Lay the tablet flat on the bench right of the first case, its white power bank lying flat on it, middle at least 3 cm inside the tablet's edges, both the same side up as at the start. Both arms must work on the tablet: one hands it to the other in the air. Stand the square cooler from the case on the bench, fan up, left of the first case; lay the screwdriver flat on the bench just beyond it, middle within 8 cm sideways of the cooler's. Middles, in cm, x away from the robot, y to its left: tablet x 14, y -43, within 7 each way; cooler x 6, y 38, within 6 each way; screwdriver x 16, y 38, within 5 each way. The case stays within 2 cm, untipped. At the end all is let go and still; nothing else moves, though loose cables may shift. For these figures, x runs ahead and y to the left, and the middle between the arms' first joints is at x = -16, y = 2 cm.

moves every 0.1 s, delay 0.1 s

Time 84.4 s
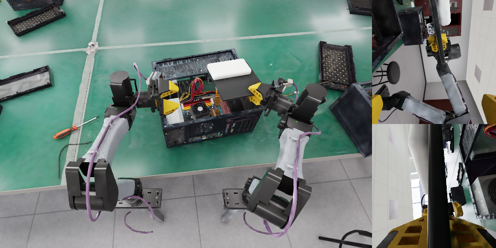C559 R551638367419501558493599489009 L490640360600503508504401491093

R528472501510506493492 L501474494522502501500
R530471501510505492492 L501478495521503502500
R536470502511506491492 L502478497522503503500
R529471500511505491492 L502478498521503502500
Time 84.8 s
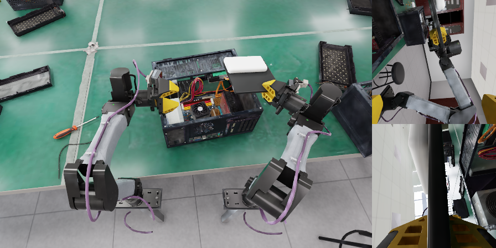C559 R563638371427502568491599488009 L490639360600505507506401484093

R528473499510504491492 L502484498520503503500
R529474499510504490492 L503486499521503504500
R535473501510505490492 L503484501523503505500
R529473499510504490492 L503485501522502504500
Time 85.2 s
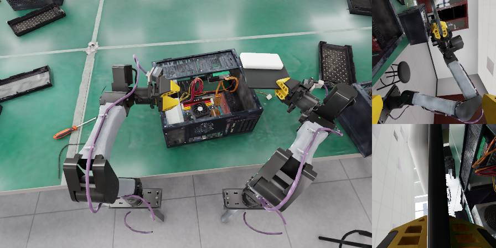C559 R575638373434502576490599489009 L491638360599509505510403478093

R528474495509505490492 L502488501523503506500
R530475492509506489492 L503489503525503507500
R535474491509507489492 L504487505527504509500
R529474492508505489492 L503489502524503507500
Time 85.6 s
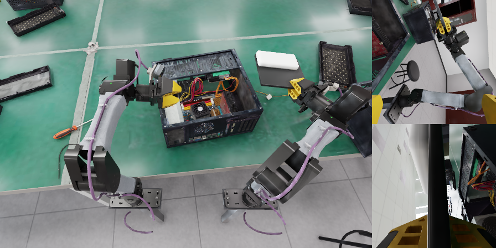C559 R587639374443503582489599489009 L491638361599515503516406468093

R527476487508506489492 L503489503524503507500
R527477482507506489492 L502490504525503508500
R529478477507507489492 L503488507527504509500
R523475481508504489492 L503487507524504507500
